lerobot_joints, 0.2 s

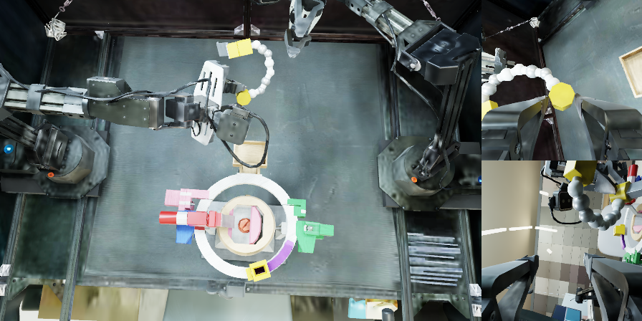R joints -51 25 -13 98 123 -8, 157 -98 387, -93 31 21, -19 9 -98, 48. L joints -5 -5 4 36 54 12, 73 6 321, 43 -63 -65, -71 21 -67, 30. Camera -254 -10 1008, 27 1 -96, 4 -100 0
{"right_j1.pos": -50.9, "right_j2.pos": 25.4, "right_j3.pos": -13.4, "right_j4.pos": 97.7, "right_j5.pos": 122.7, "right_j6.pos": -8.2, "right_grip.pos": 81, "left_j1.pos": -4.5, "left_j2.pos": -4.8, "left_j3.pos": 3.7, "left_j4.pos": 35.6, "left_j5.pos": 54.5, "left_j6.pos": 11.7, "left_grip.pos": 50}

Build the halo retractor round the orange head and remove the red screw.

{"right_j1.pos": -47.1, "right_j2.pos": 17.9, "right_j3.pos": -11.1, "right_j4.pos": 88.4, "right_j5.pos": 122.1, "right_j6.pos": -23.3, "right_grip.pos": 82, "left_j1.pos": -9.4, "left_j2.pos": -0.2, "left_j3.pos": -3.0, "left_j4.pos": 28.2, "left_j5.pos": 55.2, "left_j6.pos": 9.1, "left_grip.pos": 0}
